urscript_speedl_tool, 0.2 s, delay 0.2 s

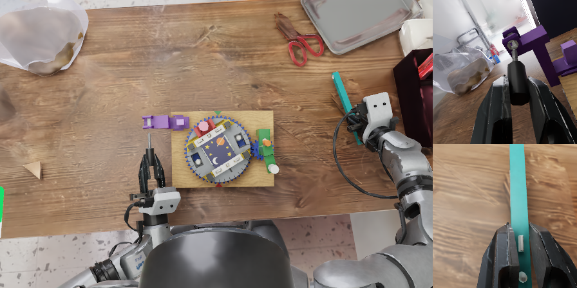R 330 698 245, -16 71 69, 97 -2 25, 14. L -136 614 121, -12 -10 99, 87 46 16, 16. Camera 737, 0 97 24, 100 0 0

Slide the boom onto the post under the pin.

speedl(in_tool([0.086, -0.152, -0.028, 0.46, 0.12, -0.41]), a=5) # right
rq_move(255) # right
speedl(in_tool([0.000, 0.000, 0.000, 0.00, 0.00, 0.00]), a=5) # left
rq_move(255) # left
